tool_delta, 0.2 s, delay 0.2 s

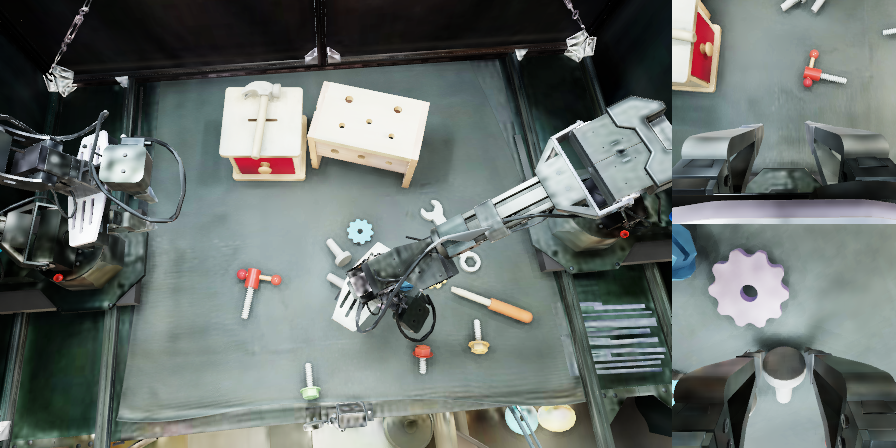R 31 806 148, -11 99 6, -53 0 -85, 30. L -276 593 225, 42 91 3, 8 -1 -100, 36. Camera 825, 0 94 33, 100 0 0

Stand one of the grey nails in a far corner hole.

R491498444500501502489 L500500500500500500501
